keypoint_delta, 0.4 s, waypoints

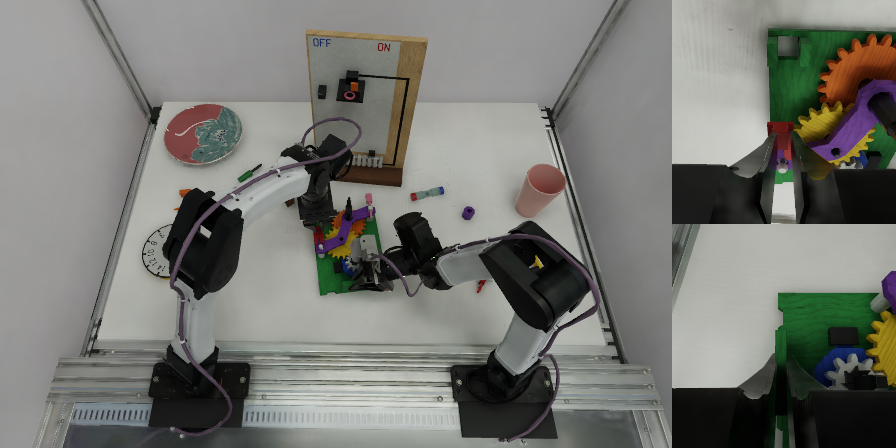R 30 926 373, -90 42 -12, -13 0 99, 8. L -52 893 503, -2 97 26, 99 -1 14, 12. Camera 962, -1 87 50, 100 1 0

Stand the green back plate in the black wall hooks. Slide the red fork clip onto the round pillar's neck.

R500499499499502510501502494 L503501494487500499510500503
